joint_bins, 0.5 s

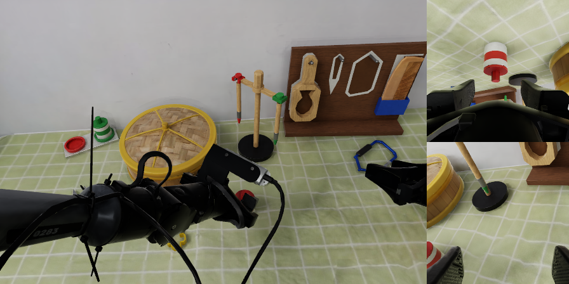R joints -16 80 -23 -66 -46 62, 331 -233 152, 78 48 -39, 36 -87 -34, 58. L joints -38 103 -50 4 -8 -5, 350 5 81, 57 -48 -67, 64 77 0, 66. Camera 18 20 539, 71 4 -70, -1 -100 -7

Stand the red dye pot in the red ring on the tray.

129 128 128 130 128 127 149 128 128 128 128 128 128 169
